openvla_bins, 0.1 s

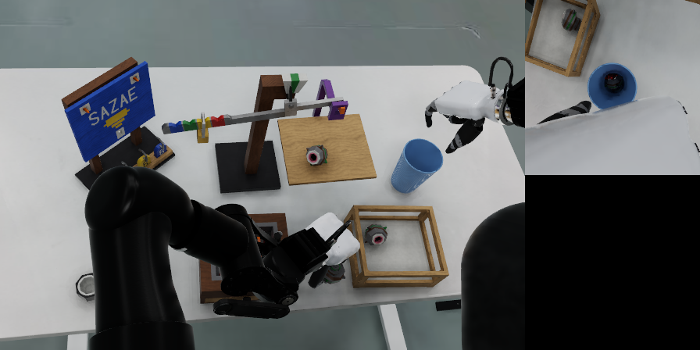R 337 -71 948, -40 61 69, -40 -79 46, 55, tips -45 113 187, -44 185 202, -49 123 148, -68 130 137, -88 137 128. L 122 169 887, 12 70 70, 71 -55 43, 45, tips 36 105 189, 38 185 200, 43 125 148, 65 130 140, 85 134 133. Camera 850, 13 -50 -86

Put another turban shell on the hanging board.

128 128 128 128 128 128 162 128 128 128 128 128 128 128 128 128 128 128 128 128 128 128 128 128 128 128 128 128 0 128 128 128 128 128 128 128 128 128 128 128 128 128 128 128
